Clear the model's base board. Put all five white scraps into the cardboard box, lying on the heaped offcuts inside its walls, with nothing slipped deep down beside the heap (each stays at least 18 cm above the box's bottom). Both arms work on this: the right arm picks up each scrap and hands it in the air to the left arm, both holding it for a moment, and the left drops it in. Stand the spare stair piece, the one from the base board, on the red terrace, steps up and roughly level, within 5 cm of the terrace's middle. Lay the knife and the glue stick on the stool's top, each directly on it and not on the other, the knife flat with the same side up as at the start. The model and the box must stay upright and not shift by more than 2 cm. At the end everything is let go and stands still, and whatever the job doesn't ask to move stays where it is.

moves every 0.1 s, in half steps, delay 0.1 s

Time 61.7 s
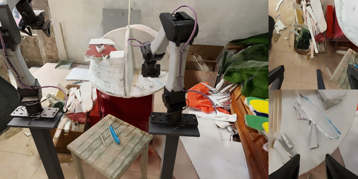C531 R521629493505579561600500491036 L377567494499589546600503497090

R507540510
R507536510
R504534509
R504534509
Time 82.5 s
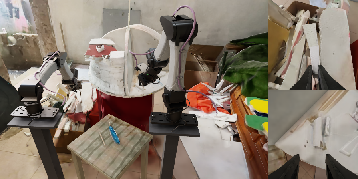C531 R515635486465580549578496562036 L380696579480569570595497530008

R502506528 L486580480485484503492
R502506523 L487570475485486503492
R502504520 L489564474486490505492
R502506520 L492560471486492505492
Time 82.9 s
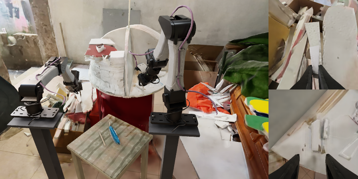C531 R514636488465580549579496562036 L379701581477570568594498535008

R502506520 L493560473488494504492
R501506519 L495562472488494504492
R501506519 L495564472488494504492
R501504519 L497560471488494504492
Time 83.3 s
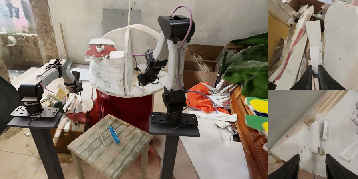C531 R514636489465580550579496562036 L379704582477570567594498535008

R503504518 L495554469489496505492
R501502516 L497548468489496505492
R502504513 L495542469491496504492
R502504513 L497540471491496504492
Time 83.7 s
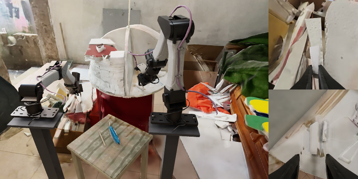C531 R514636489465580550579496561036 L379705582476571566593498535008

R504504512 L497540471491496504492
R502504510 L497540471491496504492
R502500506 L496538473492496503492
R502500503 L496526481494496502492
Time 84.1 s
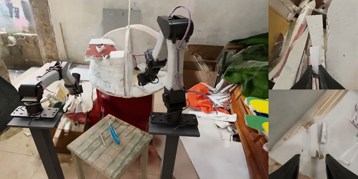C531 R514637490466580550579496561036 L379709579475572564593500536008

L497510492
L498494504
L499490508
L500492507
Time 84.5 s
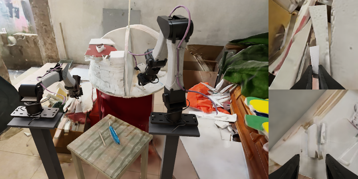C531 R514637491466580550579496561036 L378711577474573563593501538008

L501494504
L501494504
L502496503
L500496503
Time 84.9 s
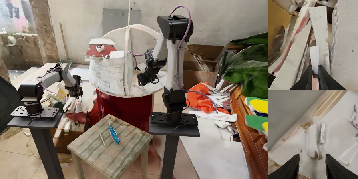C531 R514637491466580550579496561036 L378711577474573563593501538008

L501496502
L501496502
L501496502
L501496502
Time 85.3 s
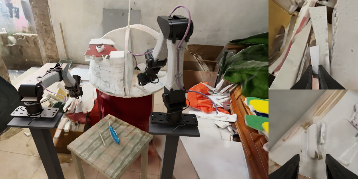C531 R514637491466580550580496561036 L378711577474573563593501538008

L501496502
L501496502
L501496502
hold
hold
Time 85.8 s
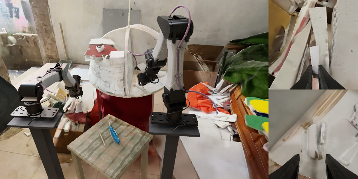C531 R514637491466580550580496561036 L378711577474573563593501538008

hold
L500496503
L501494504
L501494504
R500512503 L501494504
R497524507 L501494504
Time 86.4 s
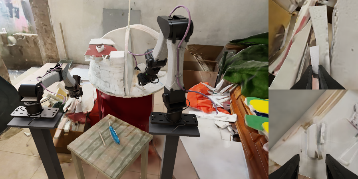C531 R514637491466580550580496561036 L378711577474573563593501538008

R496530508 L501494504
R495526511 L501494504
R495510513506498501500 L501494504
R495506513507498500500 L501494504
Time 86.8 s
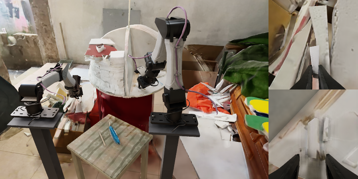C531 R514643491467581547579497561036 L378711577474573563593501538008

R495506513506498501500 L501494504
R495510513506498501500 L501496504
R495512511 L501496504
R495512511506498501500 L501496504
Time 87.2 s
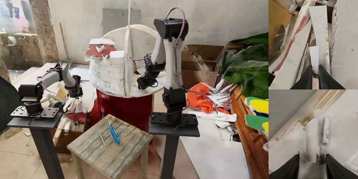C531 R514645492467581548579497561036 L378711577474573563593501538008

R497508510506498501500 L501494504
R496502508 L501494504
R496498508 L501496504
R496496505 L500496503
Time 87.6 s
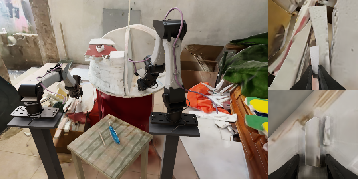C531 R514646492467581548580497561036 L378711577474573563593501538008

R498496504 L500496503
R498498504
hold
hold
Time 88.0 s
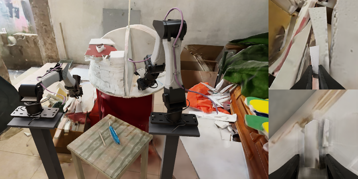C531 R513646493466580550579496561036 L378711577474573563593501538008

hold
hold
R499502496
R499502496
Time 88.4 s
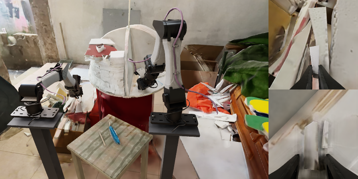C531 R513646493466580550579495561036 L378711577474573563593501538008

R499502496
R499502496
R499502496498500501463 L500500500500500500524
R499502496498500501463 L500500500500500500524
R499502496498500501483 L500500500500500500518
R499502496498500501483
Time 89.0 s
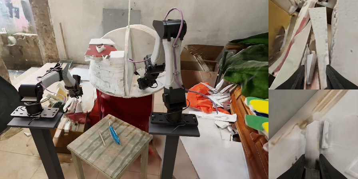C531 R513646493466580550579495561018 L378711577474573563593501538031

R499502496500500500483
hold
R499484506506500501490 L500484490
R496466515510500503490 L499466481
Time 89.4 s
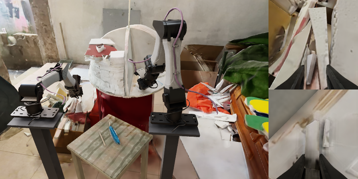C531 R513646493466580550579496561018 L378710577474573563593501538031

R496462512510500503490 L505444465500508500500
R496456512508500501490 L511428463506516501500
R496458508507500503490 L514428461507520500500
R499458498 L520432459510526500500
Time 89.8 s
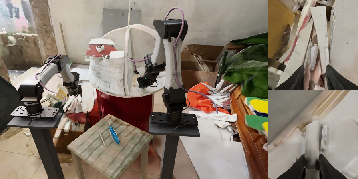C531 R513643494465578552579495561017 L379700570477575562594502533031

R501456494503498500490 L524440454509530499500
R502452489503496500490 L527444444507534500500
R502464489 L521462463507528500500
R507470475500492503490 L525460466508530501500
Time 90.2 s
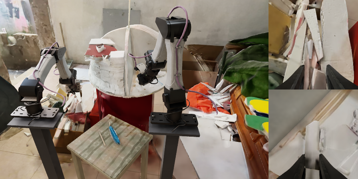C531 R513637494464576554578494562017 L383690561486575565598500520031

R511472463501488504490 L526456460507534500500
R513466456502484506490 L526454440503536500500
R508462455505480507490 L529446441506538501500
R502464454505476507490 L527442444507538500500
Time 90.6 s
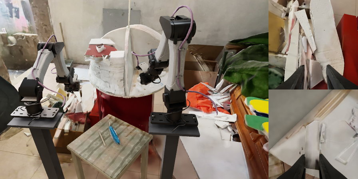C531 R516634488459575552576496565017 L388682554497574567600500505031

R500472451503476508490 L526446443507538500500
R496476449502474506490 L525448441507538500500
R493478449502474506490 L526450436504540499500
R491478448502474506490 L527452434504540499500
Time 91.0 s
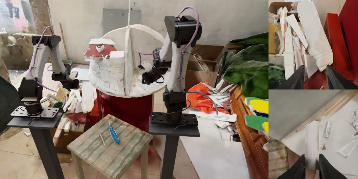C531 R517630482452573549569497573017 L392672545509573568599499487031

R486476449500474507490 L529452433504540499507
R483476448500474507490 L531452432504540499507
R481476448500474507490 L533456428504540499500
R478478447500474507490 L533456425503540498500
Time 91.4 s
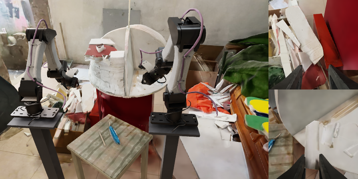C531 R517627477444570544560498580017 L397662536522571567595500469037

R475478447497474507490 L534460423500540497500
R473480448497476507490 L534462420500540497500
R469480449497476507490 L536466416498542497500
R466480448497476507490 L536470412496542498500
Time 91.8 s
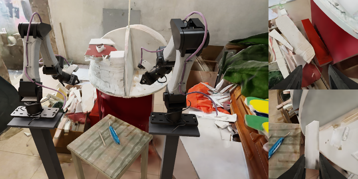C531 R515624472438568539552499585017 L402651528534568565588501453037

R461480447497474507490 L536472409495542496500
R471486459498480504490 L526490428493530497500
R470486460496482505490 L529492426492530496500
R467486460497480507490 L532490419490532497500
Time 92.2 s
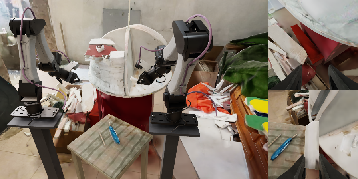C531 R511622467433567533544500590017 L407643520544566561580502439037

R457480457499478508490 L537480406492536496500
R469484466499482506490 L529488426492530496500
R465484468500482507490 L532492424491532494507
R460484467499482508490 L538494415488534494507
